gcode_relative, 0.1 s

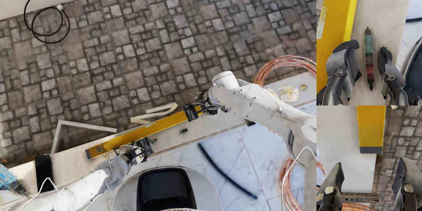R 434 -206 94, -1 15 -99, 96 27 3, 72. L 299 51 23, 43 -64 -63, -89 -42 -18, 24. Camera 225 15 1099, 23 -2 -97, -11 -99 0

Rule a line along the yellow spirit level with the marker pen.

T1 G91 G1 X0.0 Y0.0 Z0.0 A0.0 B0.0 C0.0 S72.2
T2 G91 G1 X-0.5 Y1.6 Z9.7 A0.0 B0.0 C0.0 S23.8
